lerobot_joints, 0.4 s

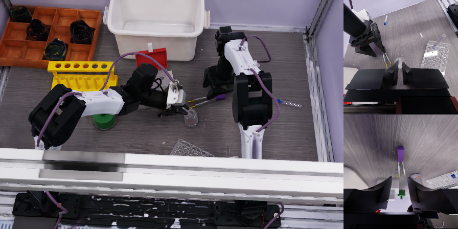R joints 9 129 109 -72 -4 85, 416 -187 61, -3 7 -100, -97 -24 1, 47. L joints -42 113 67 14 44 36, 307 -106 107, 0 -93 -37, -97 8 -22, 11. Camera -391 -88 1284, 50 2 -87, 5 -100 0
{"right_j1.pos": 8.8, "right_j2.pos": 129.1, "right_j3.pos": 109.1, "right_j4.pos": -71.5, "right_j5.pos": -3.6, "right_j6.pos": 85.3, "right_grip.pos": 55, "left_j1.pos": -41.9, "left_j2.pos": 112.7, "left_j3.pos": 67.2, "left_j4.pos": 14.5, "left_j5.pos": 43.6, "left_j6.pos": 35.9, "left_grip.pos": 12}

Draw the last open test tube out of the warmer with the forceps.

{"right_j1.pos": 8.8, "right_j2.pos": 129.1, "right_j3.pos": 109.1, "right_j4.pos": -71.5, "right_j5.pos": -3.6, "right_j6.pos": 85.3, "right_grip.pos": 55, "left_j1.pos": -41.9, "left_j2.pos": 110.2, "left_j3.pos": 67.4, "left_j4.pos": 15.0, "left_j5.pos": 42.7, "left_j6.pos": 35.3, "left_grip.pos": 0}
